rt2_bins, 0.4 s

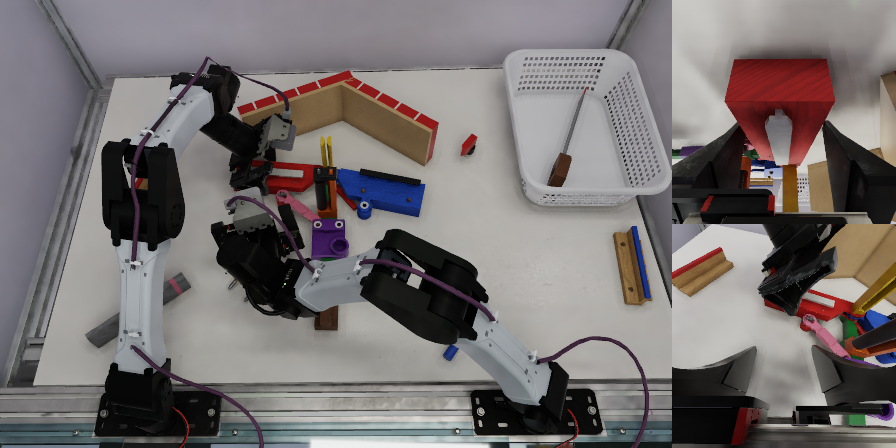R 331 155 41, 94 20 -26, 23 -97 9, 89. L 457 148 29, -7 -63 -77, 99 -12 0, 79. Camera -177 -14 929, 50 3 -87, 0 -100 -3

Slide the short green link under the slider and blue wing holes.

0 128 128 128 128 128 128 0 128 129 128 128 128 128 178
